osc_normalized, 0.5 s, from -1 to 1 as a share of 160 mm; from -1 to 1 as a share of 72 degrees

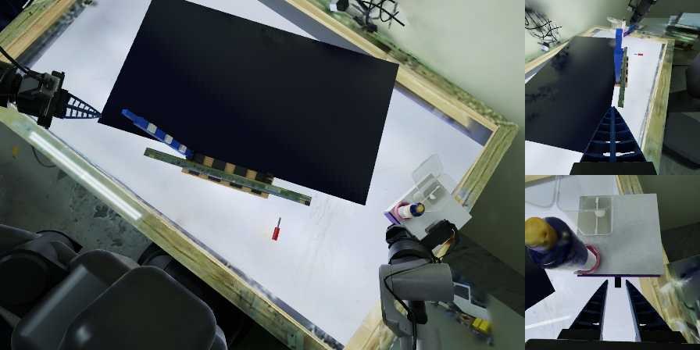R 505 -382 45, 49 -11 -87, -23 -97 0, 31. L 271 396 186, 41 -75 -53, -88 -48 1, 0. Camera 249 -66 927, 18 9 -98, 60 -80 4

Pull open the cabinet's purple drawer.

[-0.002, 0.000, -0.057, -0.001, 0.000, -0.002, 1.00, 0.000, 0.000, 0.000, 0.000, 0.000, 0.000, 1.00]
